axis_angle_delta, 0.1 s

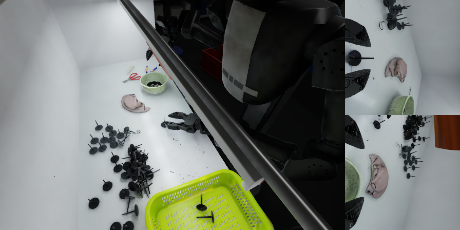R 266 -441 206, 74 33 -59, 40 -92 -1, 92. L 312 -143 62, 58 -76 -29, -80 -60 -1, 45. Camera 531 371 700, -29 -61 -74, -90 43 0

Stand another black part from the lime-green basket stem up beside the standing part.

left position: 1.8 0.7 4.1; rotation: -0.37 -0.91 -0.16 6.1; gripper: 4.5
